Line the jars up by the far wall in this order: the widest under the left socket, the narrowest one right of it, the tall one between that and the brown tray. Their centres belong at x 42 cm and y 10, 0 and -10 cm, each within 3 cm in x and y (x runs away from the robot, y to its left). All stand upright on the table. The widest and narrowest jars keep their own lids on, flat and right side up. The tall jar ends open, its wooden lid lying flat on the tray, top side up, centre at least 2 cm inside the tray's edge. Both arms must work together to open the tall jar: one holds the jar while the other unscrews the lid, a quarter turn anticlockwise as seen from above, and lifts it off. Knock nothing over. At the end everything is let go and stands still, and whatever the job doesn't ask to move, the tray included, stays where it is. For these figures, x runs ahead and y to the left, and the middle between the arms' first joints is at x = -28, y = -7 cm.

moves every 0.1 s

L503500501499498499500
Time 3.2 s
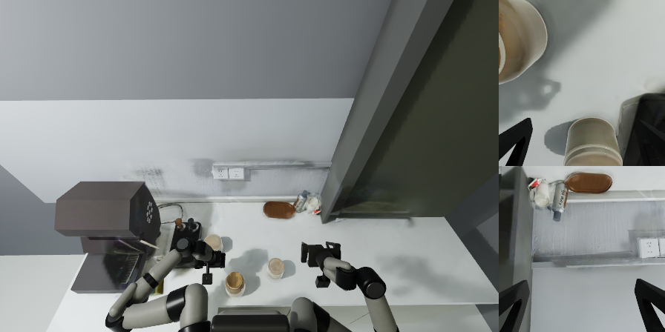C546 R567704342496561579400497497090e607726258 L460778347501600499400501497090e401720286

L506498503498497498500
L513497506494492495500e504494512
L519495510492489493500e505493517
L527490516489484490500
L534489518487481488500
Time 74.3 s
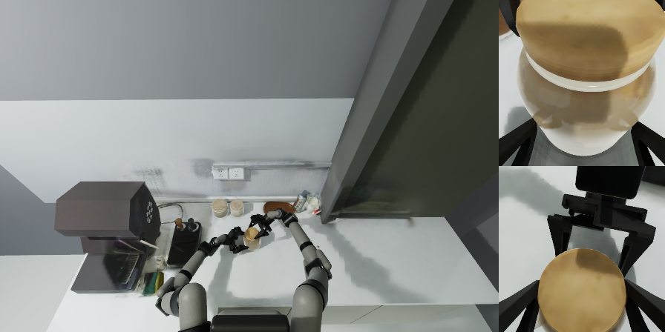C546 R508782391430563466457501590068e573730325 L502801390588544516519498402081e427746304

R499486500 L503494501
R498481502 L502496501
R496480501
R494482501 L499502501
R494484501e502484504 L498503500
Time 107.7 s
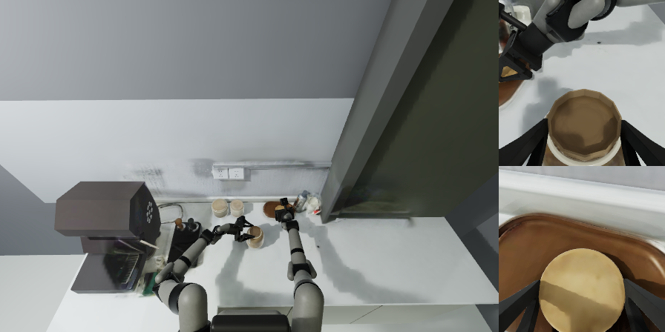C546 R554805443483561577598500522068e558741325 L512778393594533506507499400061e426734313

R499503499 L499502511500494500490
R499499501500500500523 L499504516499491501490
R499500500500501500523 L499505519499489501490
R499499501500500500518 L500506523499487500490
L500505526499486500490
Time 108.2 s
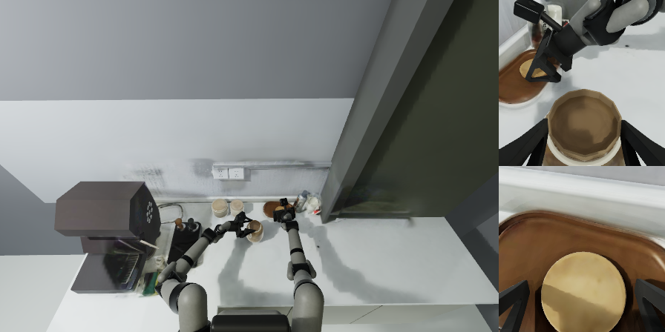C546 R554805443483561577598500522089e558741325 L512778403592533522524500403061e428735314

L501505527499484500490
L502505527499482500490
R500498498 L503505523499481500490
R500495497 L503504518499482500490
R500489497 L504502516499482500490
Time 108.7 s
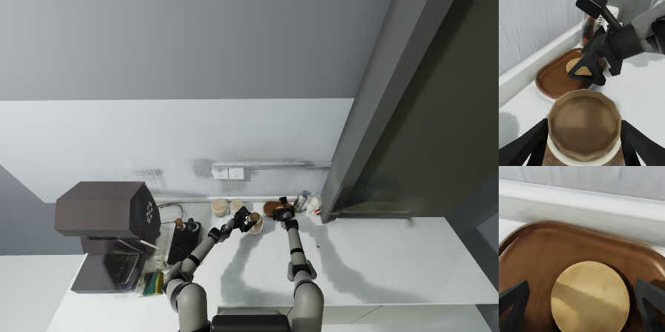C546 R552801444481560578597501523089e559742324 L512779415580534550553500415061e433739315

R505490495 L503501518499482500490
R505490492 L502501520499482500490
R504488491 L501500522500482500490
R506482486 L499502524500482500490
R509478481500499499500 L499505524499482500490
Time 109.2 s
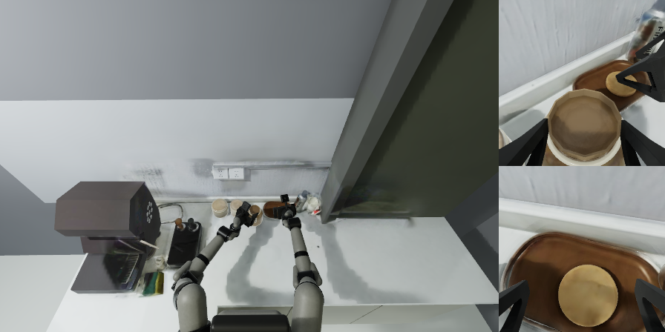C546 R553791440481560578597501523089e565747318 L512778427560533573578499437061e442742318

R513480473499497499500 L498505525499482501490e531511506
R517484467498496499500 L500504524500482501490
R516488469498496499500 L501505522500483500490
R512491474498496499500 L503507518500485500490
R508494483 L502505516501487501490
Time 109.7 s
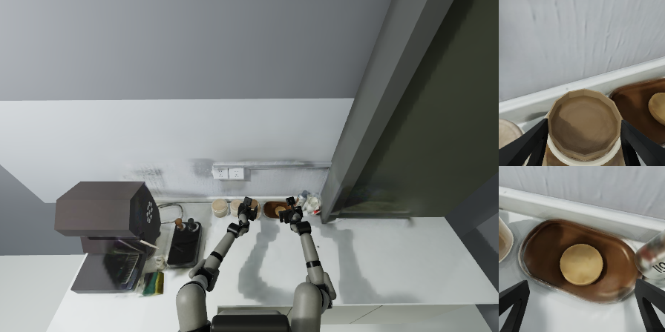C546 R559782428477560576596499529089e576751308 L510781439535535587593498463061e457745322

R505496488 L502504514501489501490
R502501493 L503504510501493501490
R500503496 L503504507501496501490e519503500
R501503498 L501506504e515506497
R501503498 L503510500
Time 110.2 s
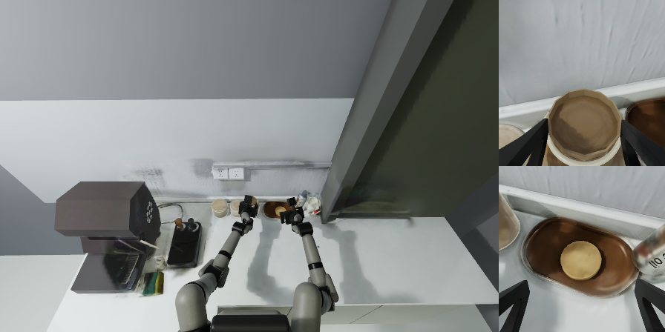C546 R559780426477560576596499530089e578751306 L509782444525533591596499474061e466744323

R501503498 L506512497
R500502498 L505511498
R500502498 L501510498
R500502498 L501510497
R501503498 L500510496
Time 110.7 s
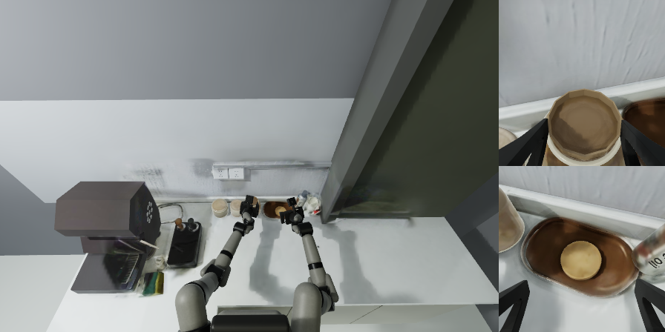C546 R559780426477560576596499530089e578751306 L510782445526532591596498473061e468744324

R501503498 L500510496
R501503498 L500510496
R500502498 L500510496
R500502498 L500510496
R501503498 L500508497
R501503498 L500506498
R500502498 L499505498
R500502498 L500505498
R500502498 L499505498
R500502499 L499505498
L499505498
L499505498
L499505498
L499504499
L500504499
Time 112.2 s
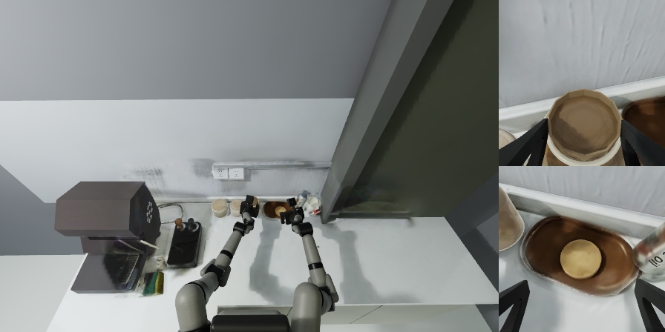C546 R560781426477561576596499530089e578751306 L510782445526532591596499472061e468744324

L499504498
L499504498499499500530
L499503499500499500530
L499502500500499500521
hold
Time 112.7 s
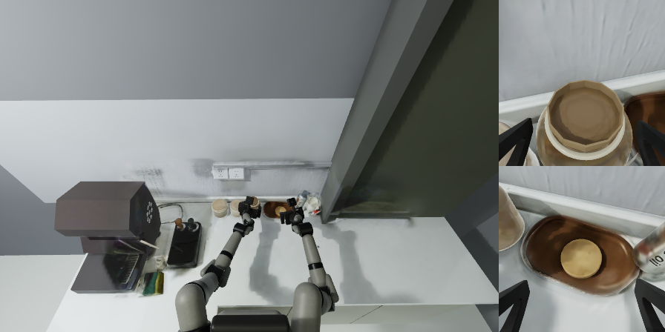C546 R560781426477561576596500530089e578751306 L510785444526534590596500472089e468744324

L500496501
L501496501
L500497501
L499495499
L499492496
L496487489
L494487483
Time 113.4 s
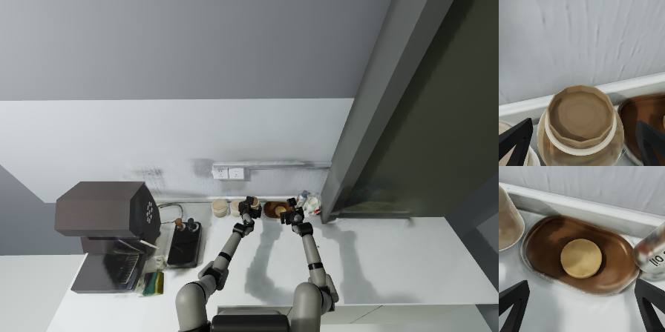C546 R560781426477561576596500530089e578751306 L510780441527532591596500472089e464747320

L489483475e483527473
L487481469e484530468
L487480466
L486482466
L490484470e494518474
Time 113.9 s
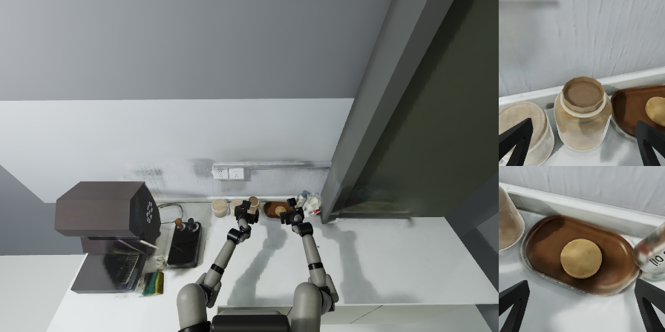C546 R560781426477561576596500530089e578751306 L506770426526532591596500472089e456758308

L492486476e504518476
L495492485
L498492491
L498494497
L499495499e507504496
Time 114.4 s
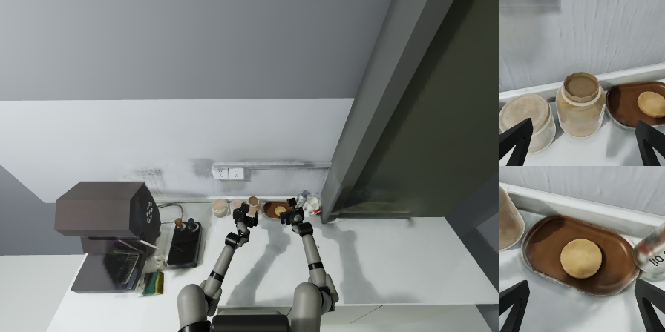C546 R560781426477561576596500530089e578751306 L504766420526533591596500472089e456762302

Le507504496
hold
L500495501
L500495501
L499496501
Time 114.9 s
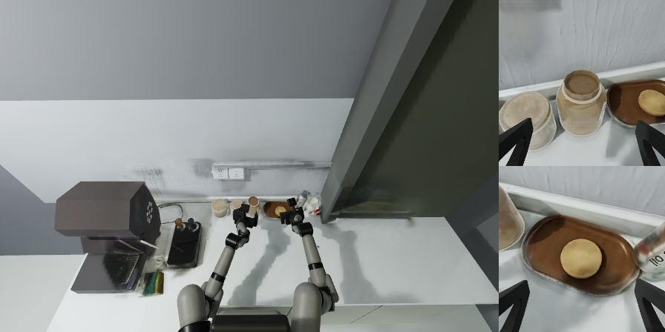C546 R560781426477561576596500530089e578751306 L504767420526533591596500472089e458763301

L499498501
hold
hold
hold
hold
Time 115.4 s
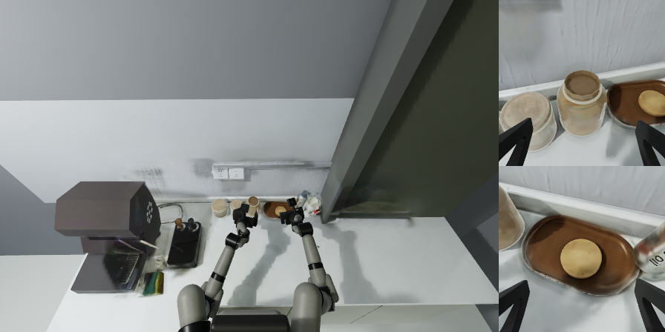C546 R560781426477561576596500530089e578751306 L504767420526533591596500473089e458763301

hold
hold
hold
hold
hold
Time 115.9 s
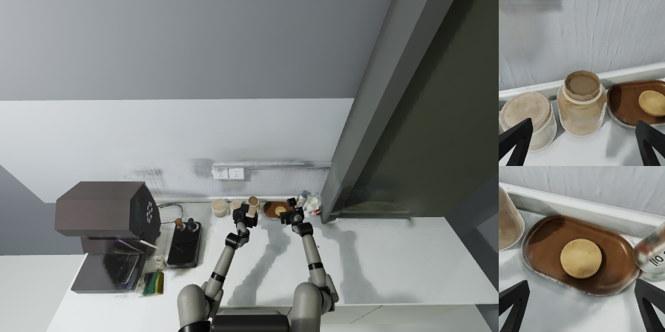C546 R560781426477561576596500530089e578751306 L504767420526533591596500473089e458763301

hold
hold
hold
hold
hold
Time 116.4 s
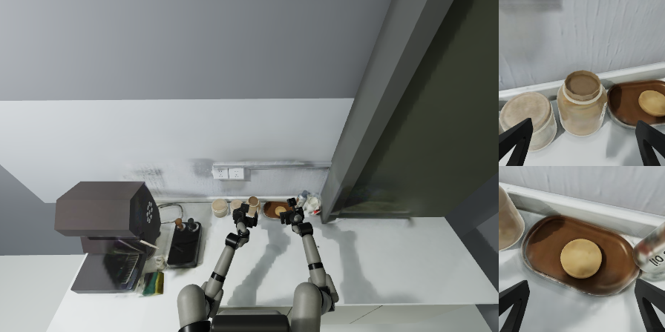C546 R560781426477561576596500530089e578751306 L504767420526533591596500473089e458763301

done
